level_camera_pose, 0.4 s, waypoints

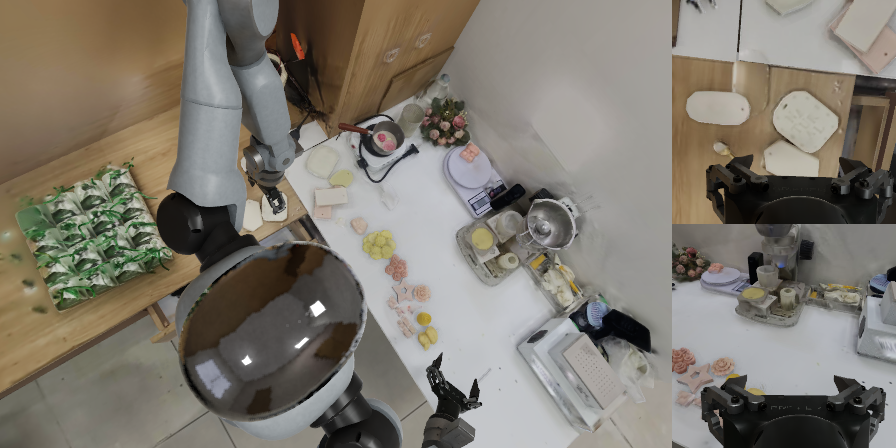R 453 1020 -83, 50 58 65, 80 -1 -60, 102. L -54 1096 358, -8 99 -7, 63 0 -78, 101. Camera 1174, 13 96 26, 99 -14 0
R613755229550558565580499440102 L486774339492599493563500422101

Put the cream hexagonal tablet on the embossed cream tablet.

L478784334491599492566500424102
